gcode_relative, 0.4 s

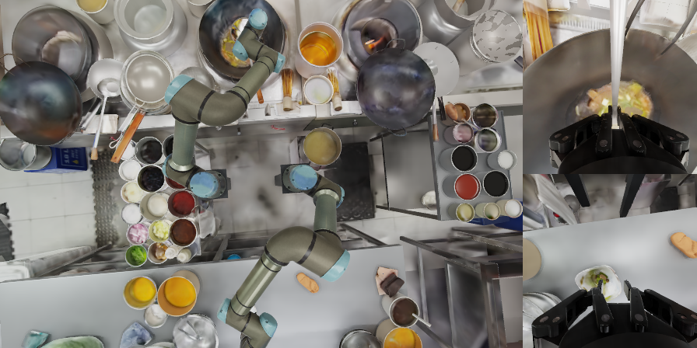R -649 66 175, 1 -1 -100, -14 -99 0, 45. L 712 -20 115, 17 15 -97, -9 99 14, 11. Camera -14 -1 1349, 4 -3 -100, -8 -100 3

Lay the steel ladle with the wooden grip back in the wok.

T1 G91 G1 X0.3 Y-0.2 Z0.4 A0.0 B0.0 C0.0 S45.7
T2 G91 G1 X8.5 Y2.7 Z-1.9 A0.8 B-1.2 C1.9 S0.0
